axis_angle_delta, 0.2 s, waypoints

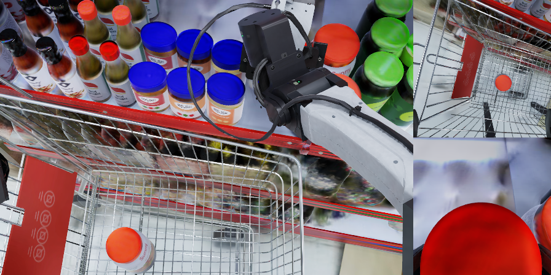R 466 -184 142, 73 -33 -60, -39 -92 3, 80. L 274 276 292, 44 -2 -90, 1 -100 2, 98. Camera 58 26 802, 38 -7 -92, -19 -98 0

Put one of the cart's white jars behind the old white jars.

right position: 5.6 0.7 1.7; rotation: 0.44 -0.77 0.46 8.9; gripper: 5.5
left position: 0.0 0.0 0.0
